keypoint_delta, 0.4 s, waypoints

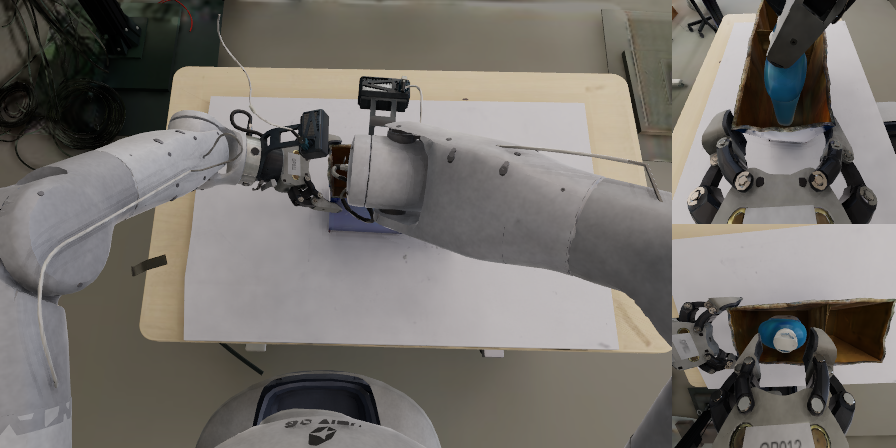R 73 691 321, 4 88 47, 100 0 -8, 59. L 9 749 323, 91 42 0, 0 0 -100, 109. Camera 882, 0 95 31, 100 0 0

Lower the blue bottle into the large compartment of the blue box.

R507464488441500497547500503 L490496499499501483499500518
